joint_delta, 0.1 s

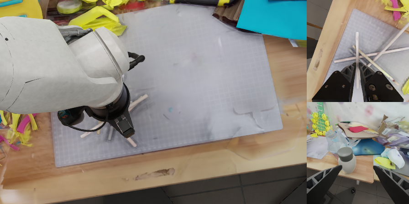R joints -127 -75 150 -122 7 30 73, 259 -410 164, 76 31 -57, 38 -93 1, 82. L joints 152 64 -111 -110 70 -37 -3, 320 192 40, -5 8 -100, 82 57 0, 6. Camera 147 -2 872, 23 15 -96, 3 -99 -14

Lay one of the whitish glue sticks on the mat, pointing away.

L461449519455529538499494
